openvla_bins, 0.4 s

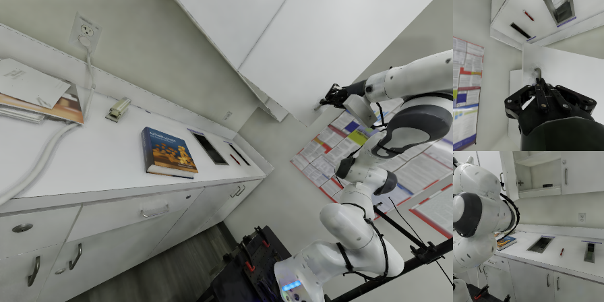R 427 -215 624, -29 -8 95, -80 -52 -29, 9. Camera 357, 60 -74 -29

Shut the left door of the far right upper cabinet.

136 104 204 146 108 120 0
